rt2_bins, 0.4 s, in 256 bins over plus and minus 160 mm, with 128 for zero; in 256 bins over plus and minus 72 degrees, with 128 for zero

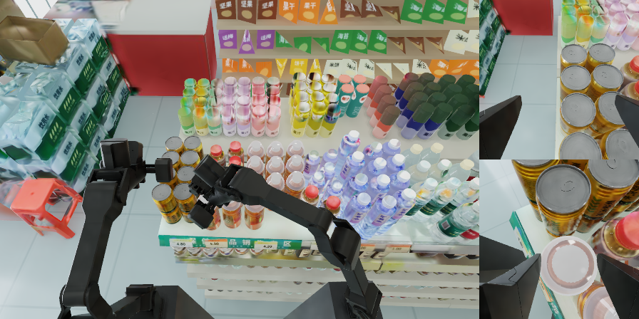R 274 139 189, 25 49 -84, 87 -50 -3, 48. L 351 304 285, 77 -3 -64, -4 -100 0, 86. Camera -99 26 943, 57 1 -82, -2 -100 -2

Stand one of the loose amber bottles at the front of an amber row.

0 80 86 128 128 128 128 236 128 128 128 128 128 128 0
